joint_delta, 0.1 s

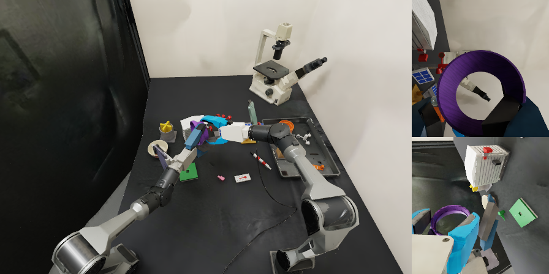R joints 10 91 -77 63 45 161, 443 4 265, 50 77 -40, -42 -20 -89, 82. L joints -35 79 -41 -24 -35 63, 423 41 263, 93 -37 4, -4 1 100, 133. Camera -112 -6 858, 66 1 -75, 1 -100 -1

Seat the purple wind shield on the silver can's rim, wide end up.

R498503499503506503489 L509507496512500484501
